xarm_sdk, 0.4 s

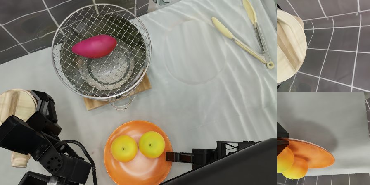R 92 -31 43, 32 77 -55, 21 51 83, 5. L 329 285 225, 80 46 -39, 50 -87 0, 102. Camera 165 44 841, 17 -6 -98, -34 -94 0
right.set_servo_cartesian([91.7, -31.1, 42.8, 123.7, 0.0, 157.7])
right.set_gripper_position(41)
left.set_servo_cartesian([329.0, 284.6, 224.5, -179.7, -66.8, 29.7])
left.set_gripper_position(811)

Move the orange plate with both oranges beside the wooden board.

right.set_servo_cartesian([106.5, 23.0, 44.4, 123.3, 0.3, 160.4])
right.set_gripper_position(0)
left.set_servo_cartesian([329.1, 284.4, 224.4, -179.8, -66.9, 29.8])
left.set_gripper_position(555)
